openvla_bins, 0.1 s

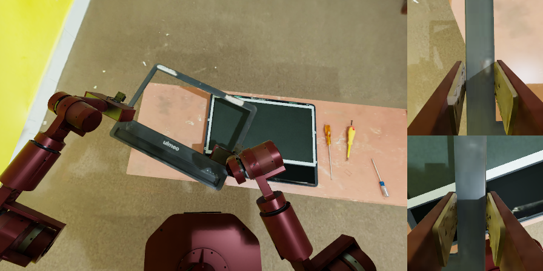R 104 79 694, 12 2 99, 90 43 -12, 20. L -292 -105 743, 17 -10 98, 90 43 -11, 20. Base. Head 0 74. Camera 817, 1 -27 -96

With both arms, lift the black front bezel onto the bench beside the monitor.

128 128 128 128 128 128 0 128 128 128 128 128 128 0 131 131 130 128 128
